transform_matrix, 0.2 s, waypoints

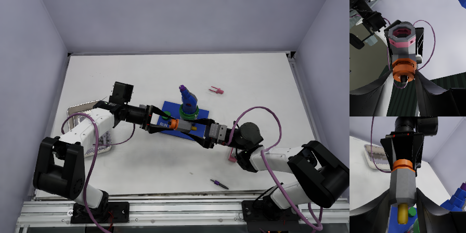R 235 -2 215, 18 97 17, 84 -25 49, 38. L 245 54 223, -7 -95 -31, 82 -23 53, 34. Camera -155 47 969, 50 -1 -87, -1 -100 1
right matrix: -0.514 0.838 0.185 0.235 -0.055 -0.247 0.968 -0.002 0.856 0.487 0.173 0.215; gripper: 0.038
left matrix: 0.570 0.819 -0.070 0.245 0.213 -0.229 -0.950 0.054 -0.793 0.527 -0.305 0.223; gripper: 0.034

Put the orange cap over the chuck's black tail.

right matrix: -0.514 0.839 0.181 0.233 -0.058 -0.244 0.968 0.000 0.856 0.487 0.174 0.215; gripper: 0.000
left matrix: 0.757 0.648 -0.083 0.247 0.137 -0.282 -0.950 0.050 -0.639 0.707 -0.302 0.224; gripper: 0.000
